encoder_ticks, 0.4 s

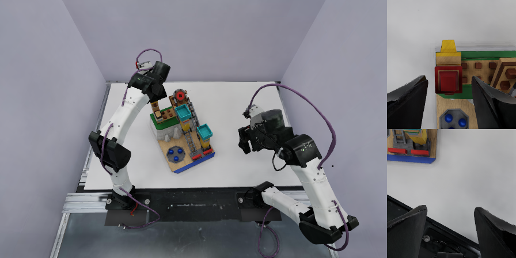R joints 26 53 76 -70 -3 -2, 175 -210 278, 61 34 -72, 49 -87 0, 56. L joints -25 106 117 -69 -33 -42, 406 188 264, 63 30 -72, 44 -90 1, 56. Camera -173 14 950, 51 -2 -86, -1 -100 1
2339,2648,2916,1248,2016,2024,56,1767,3256,3381,1265,1674,1571,56

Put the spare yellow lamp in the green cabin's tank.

2339,2648,2916,1248,2016,2024,56,1765,3244,3370,1280,1671,1575,55
